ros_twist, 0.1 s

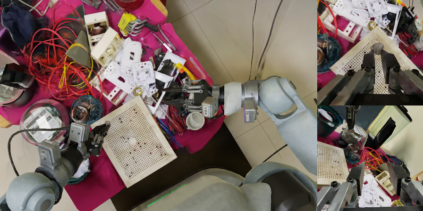R 312 -149 212, 52 83 -20, 69 -28 67, 37. L 327 42 167, 28 -64 -71, -69 -65 32, 10. Camera 194 -57 1060, 12 -7 -99, -50 -87 0

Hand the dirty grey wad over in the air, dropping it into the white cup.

right_twist: {linear: {x: -0.019, y: 0.130, z: -0.035}, angular: {x: -0.35, y: -0.26, z: 0.45}}
right_gripper: {position: 0.036}
left_twist: {linear: {x: -0.009, y: -0.101, z: 0.046}, angular: {x: -0.87, y: -0.10, z: -0.01}}
left_gripper: {position: 0.008}
